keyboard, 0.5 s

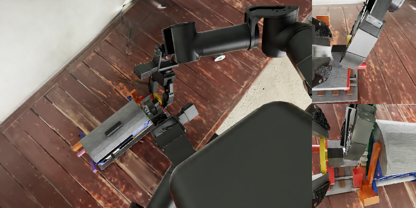R 9 846 250, -15 84 -52, -57 36 74, 66. L -20 829 220, -27 75 60, 48 65 -59, 20. Camera 953, 0 96 27, 100 0 0

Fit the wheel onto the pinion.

R> d3 w2 l1 z16 L> z18
